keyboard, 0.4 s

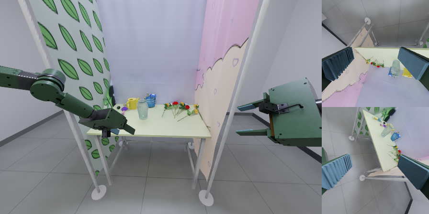R 270 189 309, -46 60 65, 35 -55 76, 86. L -161 298 391, 44 78 45, -89 30 35, 86. Base. Camera 557, 0 42 91, 100 0 0

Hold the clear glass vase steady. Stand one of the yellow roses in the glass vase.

R> a4 f5 s2 q18 l22 L> d45 f23 w23 k6 q16 l17
